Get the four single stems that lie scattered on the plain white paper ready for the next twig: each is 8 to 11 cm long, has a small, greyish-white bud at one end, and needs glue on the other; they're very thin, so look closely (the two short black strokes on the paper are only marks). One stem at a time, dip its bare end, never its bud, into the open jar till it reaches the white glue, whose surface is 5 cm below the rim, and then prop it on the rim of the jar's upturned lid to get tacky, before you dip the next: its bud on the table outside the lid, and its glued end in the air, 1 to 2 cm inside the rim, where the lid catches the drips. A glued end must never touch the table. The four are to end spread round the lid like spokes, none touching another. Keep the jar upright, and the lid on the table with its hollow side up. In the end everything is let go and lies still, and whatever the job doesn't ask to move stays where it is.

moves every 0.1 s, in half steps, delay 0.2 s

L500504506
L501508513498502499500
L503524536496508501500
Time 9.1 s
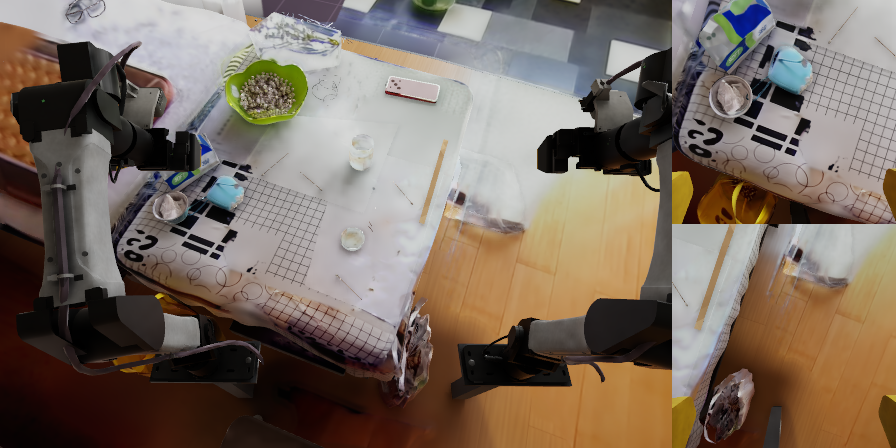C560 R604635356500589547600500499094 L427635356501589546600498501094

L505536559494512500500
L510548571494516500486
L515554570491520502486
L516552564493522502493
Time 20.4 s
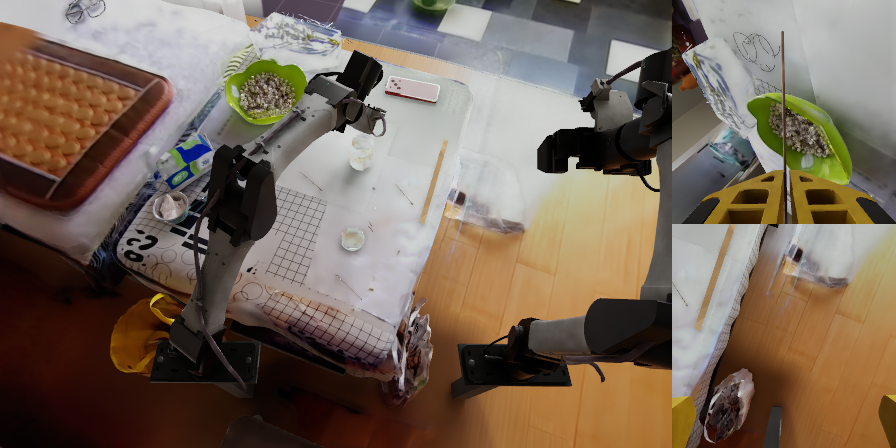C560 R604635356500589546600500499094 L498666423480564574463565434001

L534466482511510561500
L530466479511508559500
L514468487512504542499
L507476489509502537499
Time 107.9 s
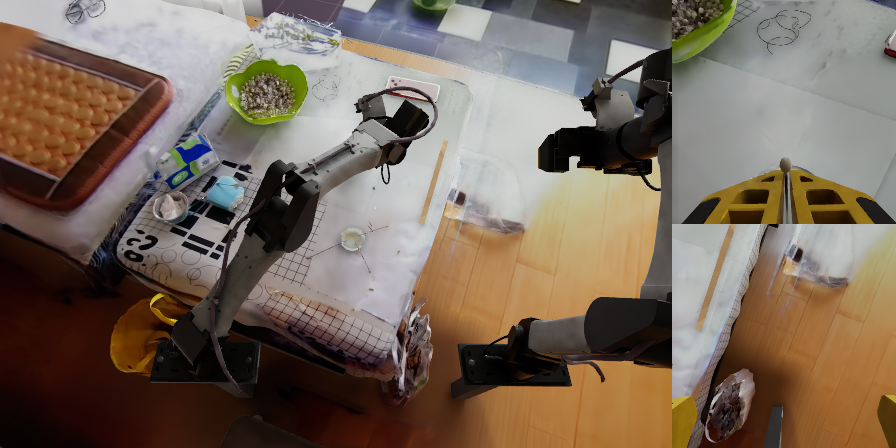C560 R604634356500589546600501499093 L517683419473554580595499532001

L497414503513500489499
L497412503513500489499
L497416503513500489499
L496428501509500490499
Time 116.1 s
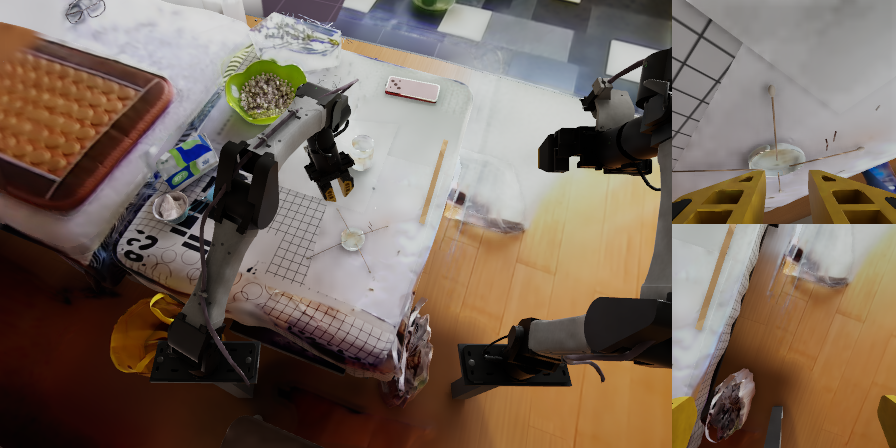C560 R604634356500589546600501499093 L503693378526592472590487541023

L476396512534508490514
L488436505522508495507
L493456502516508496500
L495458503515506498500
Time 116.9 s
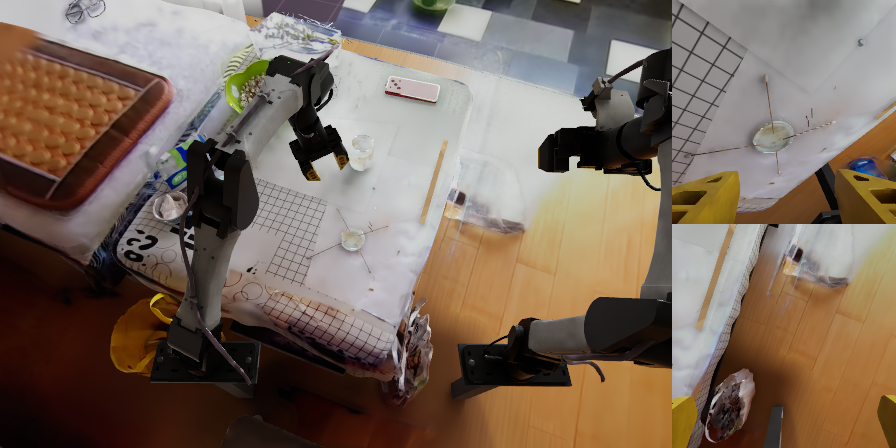C560 R604634356500589546600501499093 L498677381531594486590475536046

L496464501511502497500
L498480501507502498500
L499496502
L499506502
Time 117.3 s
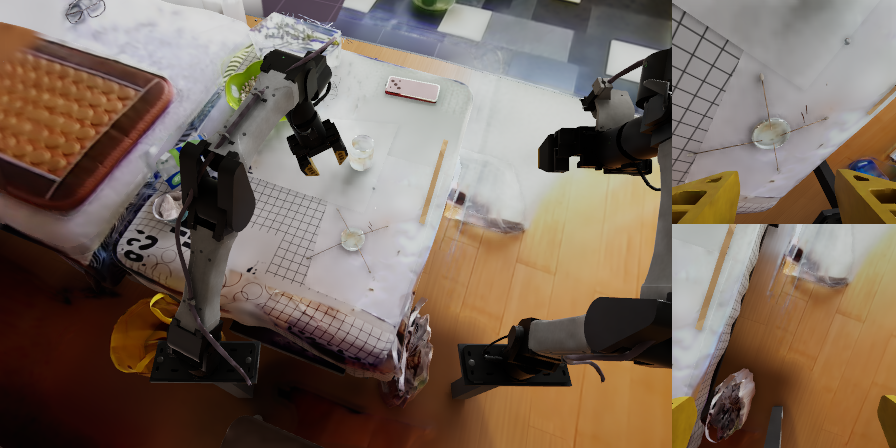C560 R604634356500589546600501499093 L497672381533594490590472533046

L499506502
L500506500
L502506501
L502506501
L500506500
L500506500
L501506498
L501506498
hold
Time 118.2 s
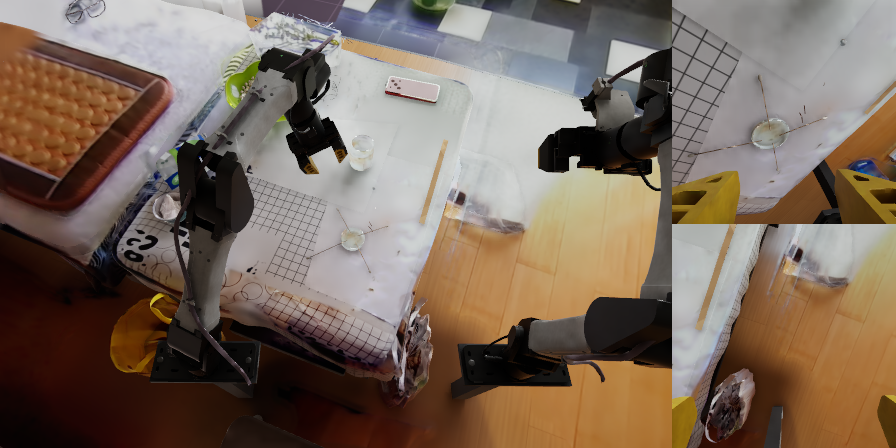C560 R604634356500589546600501499093 L497672382533594491590471533046

hold
hold
hold
hold
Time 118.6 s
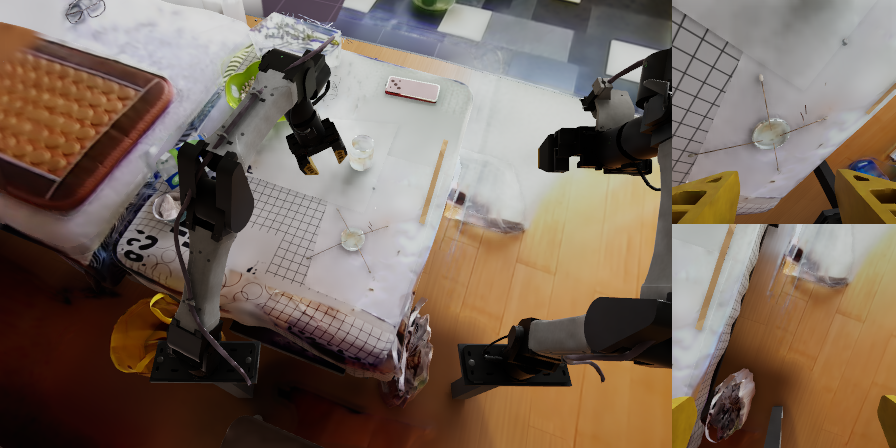C560 R604634356500589546600501499093 L497672381533594491590472533046

hold
hold
hold
hold
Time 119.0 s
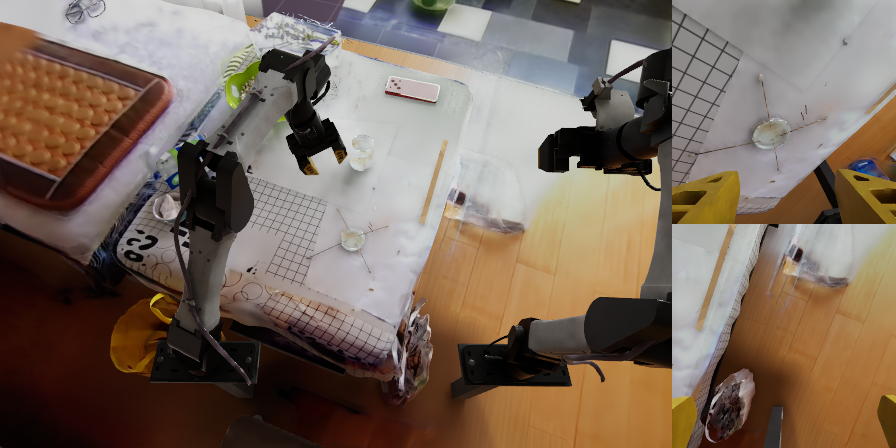C560 R604634356500589546600501499093 L497672381533594491590472533046

hold
hold
hold
hold
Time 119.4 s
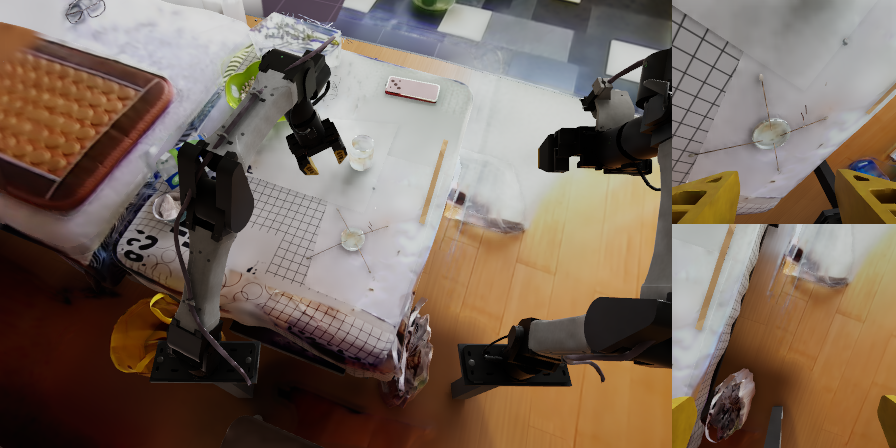C560 R604634356500589546600501499093 L497672381533594491590472533046

done
